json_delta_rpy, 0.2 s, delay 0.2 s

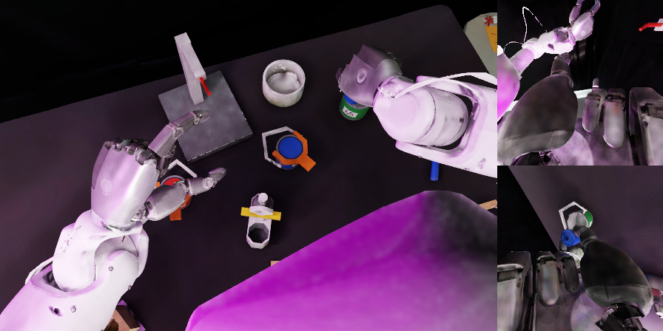R 497 -246 126, 34 -49 -80, -91 -38 -16, 30, tips -42 -77 194, -40 -121 199, -24 -81 96, -2 -80 89, 17 -88 80. L 401 78 282, 27 -92 -27, 74 1 68, 72, tips -50 59 189, -52 147 194, -24 86 93, -4 87 86, 15 92 76. Camera 187 88 795, 31 -10 -94, -31 -95 0

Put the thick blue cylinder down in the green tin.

{"right": {"position": {"x": 4.0, "y": -1.1, "z": -3.5}, "rotation": {"roll": -3.8, "pitch": -0.1, "yaw": 2.1}, "grip": 0.19}, "left": {"grip": 0.79}}
